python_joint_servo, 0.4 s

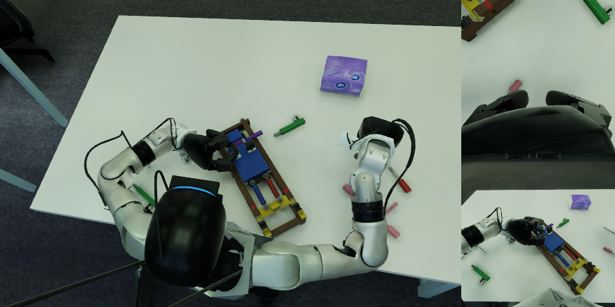R joints -30 -67 1 -7 -32 27 59, 314 -288 140, 0 30 -95, 100 -1 -1, 19, tips -28 72 128, -28 100 122, -56 44 53. L joints -60 56 -69 8 90 -12 82, 291 25 104, 48 -65 -58, -79 -61 3, 22, tips 23 68 122, 28 102 123, 53 40 49. Camera -98 -164 902, 42 21 -88, 20 -97 -14
right.servo_j([-0.515, -1.177, 0.011, -0.115, -0.558, 0.476, 1.036])
right.gripper.move(0.019)
right.move_thumb(-0.028, 0.072, 0.128)
right.move_index(-0.028, 0.100, 0.122)
right.move_middle(-0.056, 0.044, 0.053)
left.servo_j([-1.055, 0.986, -1.203, 0.136, 1.567, -0.207, 1.426])
left.gripper.move(0.022)
left.move_thumb(0.023, 0.068, 0.122)
left.move_index(0.028, 0.102, 0.123)
left.move_middle(0.053, 0.040, 0.049)

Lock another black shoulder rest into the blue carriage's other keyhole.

right.gripper.move(0.027)
right.move_thumb(-0.028, 0.073, 0.128)
right.move_index(-0.027, 0.099, 0.122)
left.servo_j([-1.037, 0.973, -1.215, 0.151, 1.589, -0.187, 1.431])
left.gripper.move(0.000)
